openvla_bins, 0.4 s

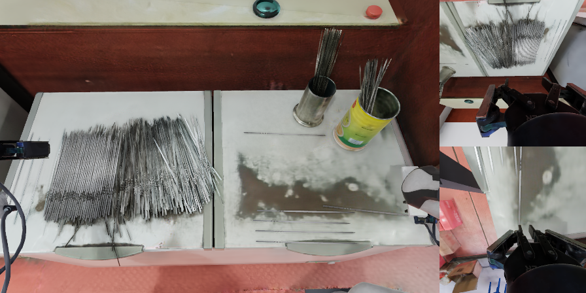R 592 187 864, 3 44 90, 11 -89 43, 25. L -400 6 575, 0 -2 100, -100 2 0, 88. Camera 918, 1 -46 -89

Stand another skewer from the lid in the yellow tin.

130 135 135 128 127 129 71 128 128 128 128 128 128 255
